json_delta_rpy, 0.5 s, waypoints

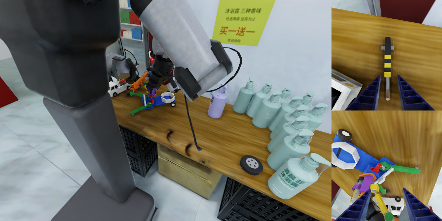R 297 -91 162, 15 31 -94, -97 23 -8, 59. L 499 170 23, 64 12 -75, 19 -98 0, 32. Camera -279 -440 585, 69 33 -64, 44 -90 1

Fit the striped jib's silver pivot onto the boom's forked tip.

{"right": {"position": {"x": -0.2, "y": 0.1, "z": -0.1}, "grip": 0.58}, "left": {"position": {"x": 4.8, "y": 3.7, "z": -6.3}, "rotation": {"roll": 0.8, "pitch": 0.3, "yaw": -0.2}, "grip": 0.00}}
